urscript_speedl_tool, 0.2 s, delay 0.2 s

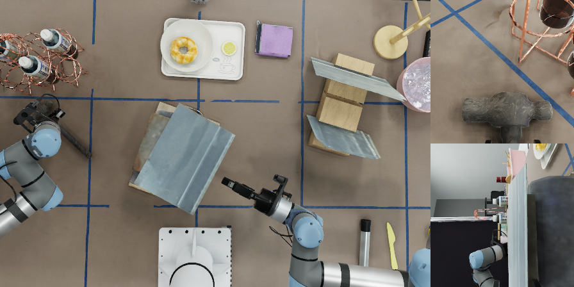R 62 1112 -71, -89 8 45, 7 100 -3, 39. L -575 1271 145, -37 87 34, 68 0 73, 47. Camera 1300, 2 100 4, 100 -2 0

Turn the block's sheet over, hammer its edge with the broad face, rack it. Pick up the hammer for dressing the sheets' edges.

speedl(in_tool([-0.001, 0.000, 0.106, 0.01, 0.00, 0.02]), a=5) # right
rq_move(141) # right
speedl(in_tool([0.002, 0.000, -0.001, 0.00, 0.00, 0.00]), a=5) # left
rq_move(116) # left
